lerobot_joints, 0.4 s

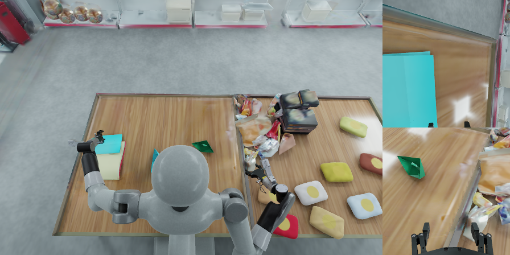R joints -42 17 60 -119 10 27 71, 253 -432 225, 74 31 -59, 39 -92 0, 69. L joints -22 45 -4 -53 -129 24 42, 539 577 136, 69 3 -73, 72 4 69, 52. Camera -138 -32 1418, 50 -2 -87, -2 -100 1
{"right_j1.pos": -41.8, "right_j2.pos": 17.2, "right_j3.pos": 59.8, "right_j4.pos": -118.7, "right_j5.pos": 10.4, "right_j6.pos": 27.0, "right_j7.pos": 70.5, "right_grip.pos": 100, "left_j1.pos": -22.2, "left_j2.pos": 45.1, "left_j3.pos": -4.1, "left_j4.pos": -53.5, "left_j5.pos": -129.2, "left_j6.pos": 24.1, "left_j7.pos": 41.6, "left_grip.pos": 75}

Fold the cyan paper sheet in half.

{"right_j1.pos": -41.8, "right_j2.pos": 17.2, "right_j3.pos": 59.8, "right_j4.pos": -118.7, "right_j5.pos": 10.4, "right_j6.pos": 27.0, "right_j7.pos": 70.5, "right_grip.pos": 100, "left_j1.pos": -3.4, "left_j2.pos": 43.7, "left_j3.pos": -22.7, "left_j4.pos": -79.0, "left_j5.pos": -133.4, "left_j6.pos": 20.5, "left_j7.pos": 55.5, "left_grip.pos": 100}
